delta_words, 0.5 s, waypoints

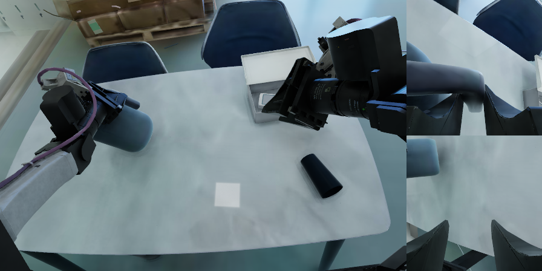R 90 407 318, -47 60 65, 77 64 -3, 45. L -304 481 470, 4 25 97, 80 -59 12, 20. Camera 702, -12 82 55, 99 14 0

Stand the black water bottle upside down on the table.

R left 75 up 1 away 1 tipaway 3 cw 6 tipleft 15 close 1 L right 21 up 49 near 32 tipaway 8 ccw 5 tipright 12 close 20
